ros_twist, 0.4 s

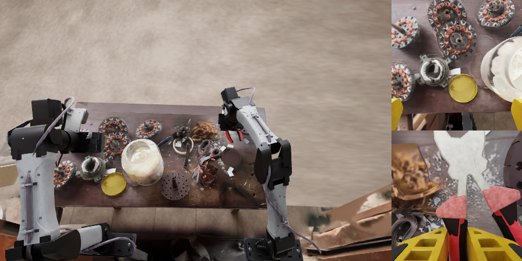R 483 -147 89, 22 7 -97, 5 -100 -7, 14. L 270 349 318, 46 0 -89, -1 -100 -1, 94. Camera -82 -17 987, 52 1 -85, 3 -100 1

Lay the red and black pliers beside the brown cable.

right_twist: {linear: {x: -0.111, y: -0.033, z: 0.002}, angular: {x: 0.00, y: 0.00, z: -0.01}}
right_gripper: {position: 0.000}
left_twist: {linear: {x: 0.000, y: 0.000, z: 0.000}, angular: {x: 0.00, y: 0.00, z: 0.00}}
left_gripper: {position: 0.094}
